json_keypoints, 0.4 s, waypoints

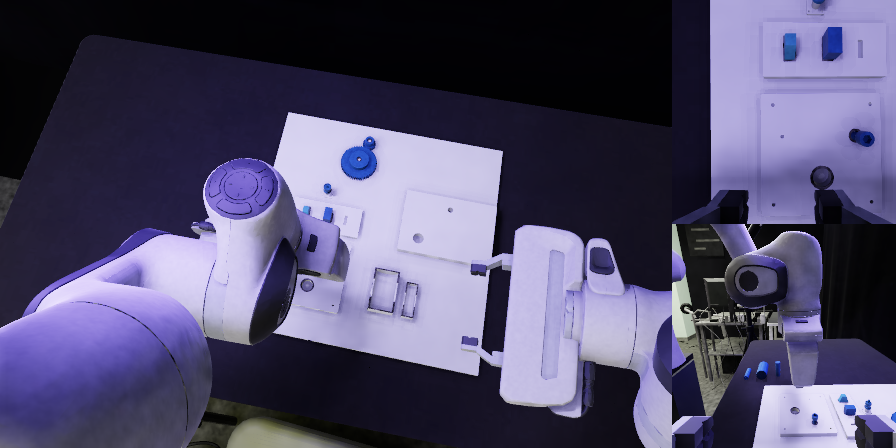R 449 -185 210, -1 95 -31, 100 2 0, 77. L 478 72 80, 1 -3 -100, 1 -100 3, 36. Camera 305 -50 807, 33 7 -94, 22 -98 0
{"right": {"points": [450.3, -299.2, 246.9, 399.8, -185.7, 210.2, 497.2, -184.3, 210.0]}, "left": {"points": [476.4, 75.6, 200.3, 478.1, 44.2, 81.1, 477.7, 100.3, 79.6]}}

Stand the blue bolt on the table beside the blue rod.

{"right": {"points": [450.3, -299.2, 246.9, 399.6, -185.8, 210.2, 497.5, -184.3, 210.0]}, "left": {"points": [506.7, 4.2, 187.4, 507.4, -23.9, 67.4, 506.5, 32.2, 67.4]}}
